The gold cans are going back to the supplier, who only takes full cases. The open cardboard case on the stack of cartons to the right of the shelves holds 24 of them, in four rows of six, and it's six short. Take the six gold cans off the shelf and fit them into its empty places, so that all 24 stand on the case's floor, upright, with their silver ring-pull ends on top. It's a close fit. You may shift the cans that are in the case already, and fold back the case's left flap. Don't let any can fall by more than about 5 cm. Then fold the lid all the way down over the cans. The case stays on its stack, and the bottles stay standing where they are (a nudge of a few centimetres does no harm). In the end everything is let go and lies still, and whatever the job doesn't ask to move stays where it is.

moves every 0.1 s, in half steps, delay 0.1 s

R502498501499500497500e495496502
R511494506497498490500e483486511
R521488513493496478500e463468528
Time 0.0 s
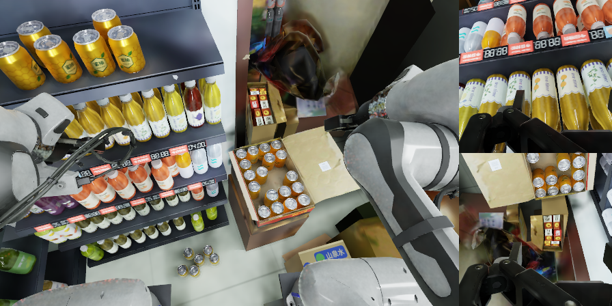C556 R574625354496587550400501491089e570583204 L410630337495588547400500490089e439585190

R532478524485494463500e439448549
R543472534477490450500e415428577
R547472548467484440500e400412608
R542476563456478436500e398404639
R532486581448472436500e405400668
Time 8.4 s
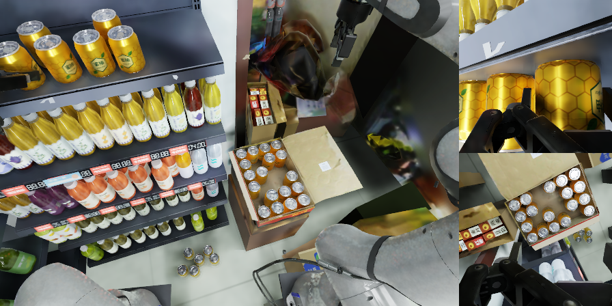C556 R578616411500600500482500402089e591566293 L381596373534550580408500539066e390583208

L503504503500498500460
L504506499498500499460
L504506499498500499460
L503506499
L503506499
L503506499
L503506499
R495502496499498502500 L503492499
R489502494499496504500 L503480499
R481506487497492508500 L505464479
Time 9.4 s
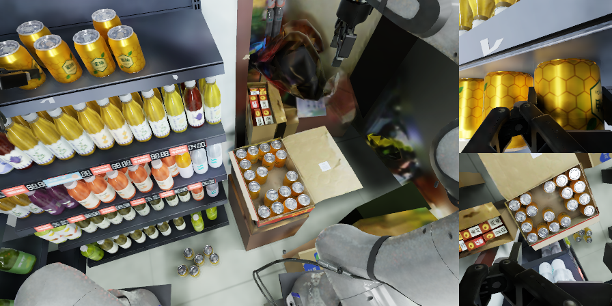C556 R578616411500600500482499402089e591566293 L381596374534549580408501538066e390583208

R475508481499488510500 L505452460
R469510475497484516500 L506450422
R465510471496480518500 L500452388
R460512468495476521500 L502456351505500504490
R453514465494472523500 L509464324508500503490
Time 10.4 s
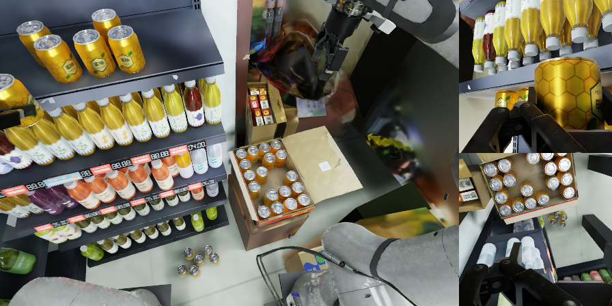C556 R562621399482598490509491401089e596566289 L403598342535557574409501542066e407597185

R441506455494468530500 L673526487492512510490
R442504453494468530500 L670522499492512510490
R443500451493468532500 L669516507495512509490
R443498449492466531500 L668514511496512507490
R444494447492466531500 L669514513496512507490
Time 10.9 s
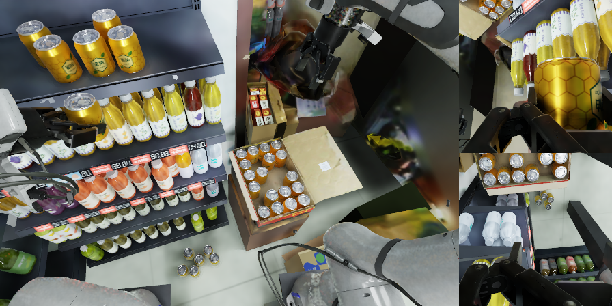C556 R553624392473595483525490404089e601568288 L432608341536566566413500549066e409597184

R445492445492466531500 L668514517496512507490
R445488445492466531500 L668516521493512508490
R445486443492466531500 L669516524493512508490
R445484443490466530500 L670516528491512508490
R443480443490466530500 L672516529491512508490
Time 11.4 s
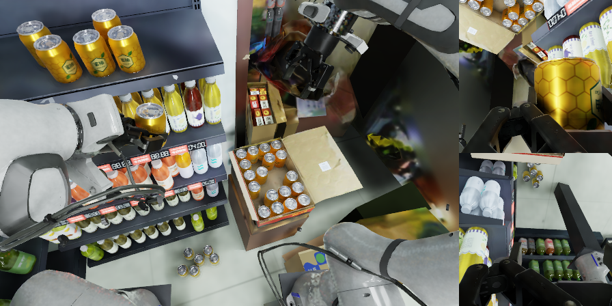C556 R544624384464589474542491410089e606571289 L464617342537573558417499555066e407587193

R443476445490464530500 L675514532489512509490
R443472445492464531500 L677512537489514509490
R445470443491464533500 L680510542489514507490
R449466445492466531500 L682514554489514507490
R455464447490466530500 L682518562487514506490
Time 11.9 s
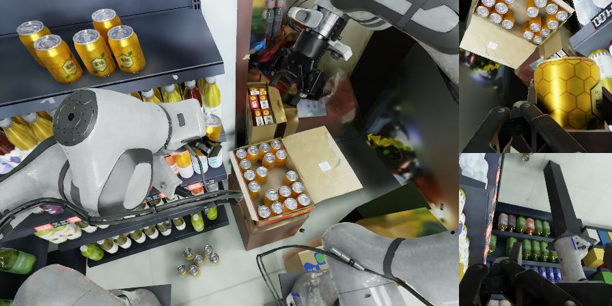C556 R534623375458583463559493419089e609574292 L493627345536580548421498562066e413571211

R461462453490470528500 L664522577490512505490
R466462457491472527500 L647522588490512503490
R472462463494476523500 L616516588491510501490
R479462470495478521500 L591508582494508500490
R487468477496482518500 L562488561498506499490
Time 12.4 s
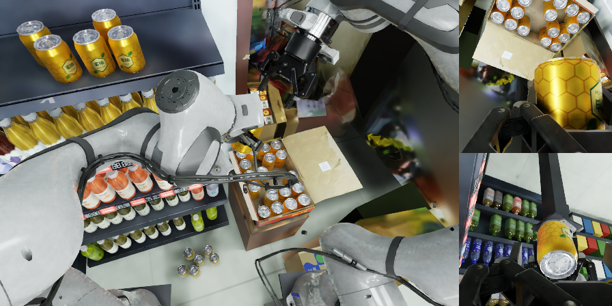C556 R528619369455577454569497427089e611577294 L515638355534586539425500566066e426559234

R493474483497486514500 L541472541
R498476489496490511500 L527460526505504498490
R499476491497492509500 L518454517508504496490
R499478491497492509500 L513454513508504496490
R499478491497492508500 L509462510507504498490
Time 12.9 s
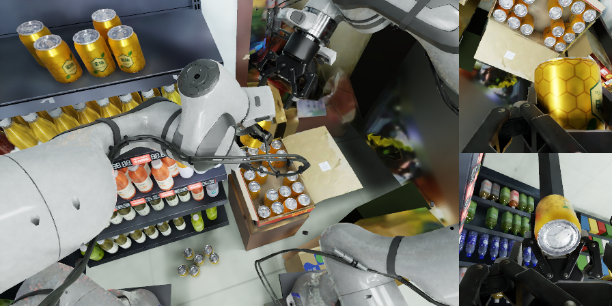C556 R527619368454575452571498429089e612578295 L520637359535586538426501567066e430558242

R499480496500492506500 L502476505
R500484500501496504500 L496488501
R501490503 L492498499
R502496501 L491502497
L493504496
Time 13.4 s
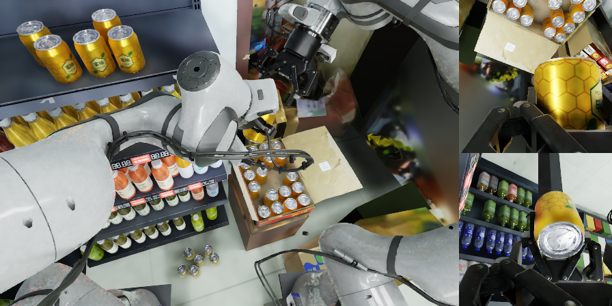C556 R527616367453573451573501432089e612578296 L521634361536584540427500568066e430558241

L496504494
L498504495
L498504495
L499502496
L499502497
